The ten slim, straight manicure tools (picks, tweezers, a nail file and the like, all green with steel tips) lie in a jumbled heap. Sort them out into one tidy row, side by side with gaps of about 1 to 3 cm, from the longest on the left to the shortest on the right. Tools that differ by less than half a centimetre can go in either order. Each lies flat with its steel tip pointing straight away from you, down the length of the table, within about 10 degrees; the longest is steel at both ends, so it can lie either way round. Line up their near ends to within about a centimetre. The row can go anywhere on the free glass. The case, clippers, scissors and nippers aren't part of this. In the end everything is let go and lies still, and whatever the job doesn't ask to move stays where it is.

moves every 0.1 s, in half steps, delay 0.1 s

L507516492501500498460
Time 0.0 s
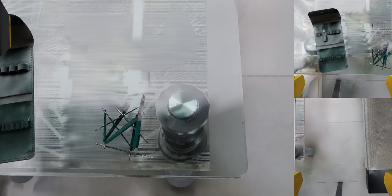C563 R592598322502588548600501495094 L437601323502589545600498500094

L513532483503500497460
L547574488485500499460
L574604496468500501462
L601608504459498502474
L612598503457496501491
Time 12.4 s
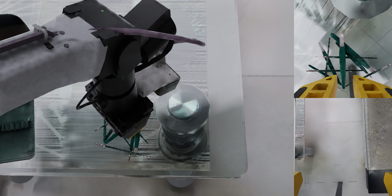C563 R592598322502588548600501495094 L480664323500600499565499424017

hold
hold
L497510503
L497518503498498499500
L495526502
L493530502
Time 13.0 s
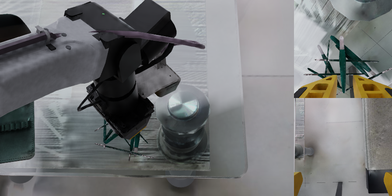C563 R592598322502588548600501495094 L480667323500600499565499424017

L493524502
L493520502
L495512502
L495510502
L495506502
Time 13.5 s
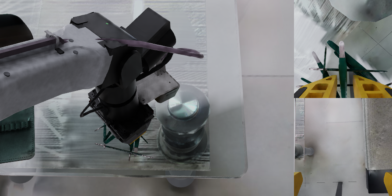C563 R592598322502588548600501495094 L480671323500600499565499424017

L497502503
L497500503
L497500503
L497500503
L497500503
L497500503
L497500503
L497500503
L497500503
L497500503
hold
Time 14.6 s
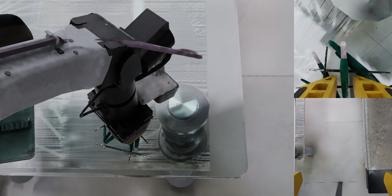C563 R592598322502588548600501495094 L479672323500600499566499425017

hold
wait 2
L500500500500500500495
L500500500500500500495
L500500500500500500494
L500500500500500500495
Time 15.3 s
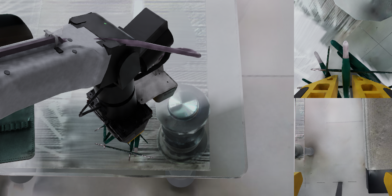C563 R592598322502588548600501495094 L479672323500600499566499425013

L500500500500500500495
L500500500500500500495
L500500500500500500495
L500500500500500500495
L500500500500500500495
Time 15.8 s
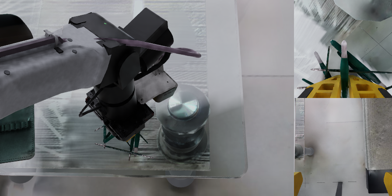C563 R592598322502588548600501495094 L479672323500600499566499425007

L500500500500500500495
L500500500500500500507
hold
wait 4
L507450509506500496500
L515402516512500492500
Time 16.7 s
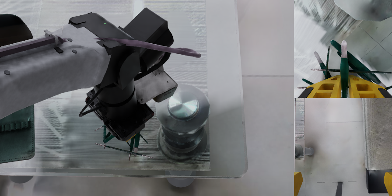C563 R592598322502588548600501495094 L479671323499600498566499425007

L492398555509472493500
L472404596509446493500
L447432625508412495500
L440464631506394496500
L442500626503392497500
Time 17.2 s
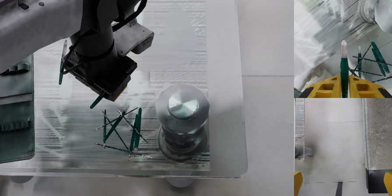C563 R592598322502588548600501495094 L470658340501600499588499453007

L446516621503396499500
L464530597505424498500
L479540573508452496500
L493540531503476499500
L499534504498488499500
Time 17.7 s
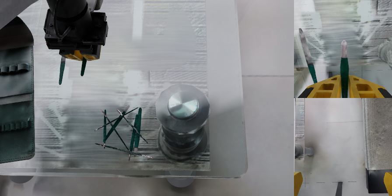C563 R592598322502588548600501495094 L461668357501600499600499496007

L501522496497492501500
L500518494497494501500
L511514493498498499500
L521510489498502499500
L521508491
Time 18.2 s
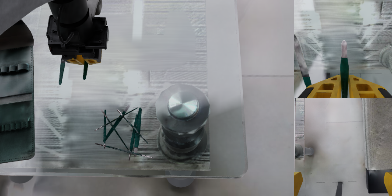C563 R592598322502588548600501495094 L461672357501600499600499498007

L515506493
L514504492
L513502494
L513502494
L513502494
L513502494
L513502494
L513502494
L513502494
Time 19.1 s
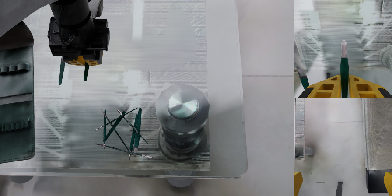C563 R592598322502588548600501495094 L461672356500600499600500498007

L510502495
L506500496
L503500499
hold
hold
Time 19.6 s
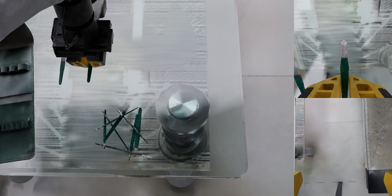C563 R592598322502588548600501495094 L463672356501600498600499498007

L504448508507500498514
L509394516515500495513
L518386479513482494508
L529388445513466494500
L542408405511444493500
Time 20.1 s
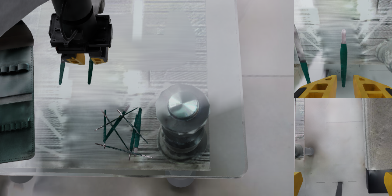C563 R592598322502588548600501495094 L465663352501600499600499503018

L549436386509426493500
L549462380507418494500
L549472382505414493500
L539480401505428493500
L531488422505444493500
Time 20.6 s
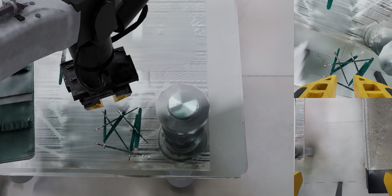C563 R592598322502588548600501495094 L476659325502600500591499542018

L514504458503462497500
L503518482500476500500
L496520499499486502500
L494520500499492504500
L494518500
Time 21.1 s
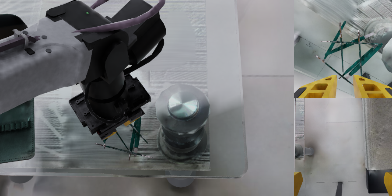C563 R592598322502588548600501495094 L478663320502600500583499556018

L494512500
L495504502
L495500502
L495500502
L495500502
L497498503
L497498503
L497498503
L497498503
L497498503
L497498503
L497498503
L497498503
L497498503
L497510501502500501495
L497522501502500501495
